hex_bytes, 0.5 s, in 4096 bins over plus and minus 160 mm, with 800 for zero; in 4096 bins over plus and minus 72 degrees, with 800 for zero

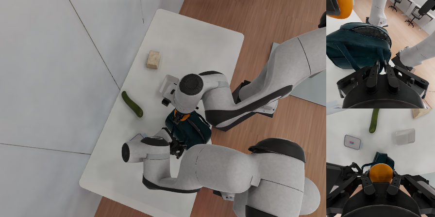R 82 916 241, 0 100 -1, 54 1 84, 63. L 87 1016 112, 69 70 16, 52 -32 -79, 15. Camera 1171, 0 96 28, 100 0 0

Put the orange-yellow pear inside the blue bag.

800807802800800800BAF7FC80680D8097FE7FFFFD
